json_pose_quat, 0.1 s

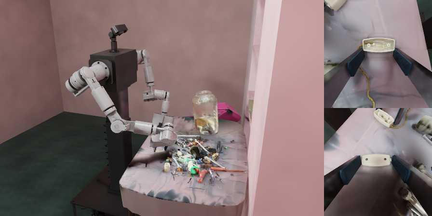R 361 -111 19, -36 50 -78, 82 57 -1, 64. L 309 25 15, -7 -31 -95, -98 22 0, 61. Camera 950 -1676 919, -32 88 -34, 94 34 0
{"right": {"position": [0.361, -0.111, 0.019], "rotation": [0.293, -0.440, -0.836, -0.148], "gripper": 0.064}, "left": {"position": [0.309, 0.025, 0.015], "rotation": [0.124, 0.618, -0.770, 0.099], "gripper": 0.061}}

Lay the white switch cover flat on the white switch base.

{"right": {"rotation": [0.293, -0.440, -0.836, -0.147], "gripper": 0.060}, "left": {"gripper": 0.059}}
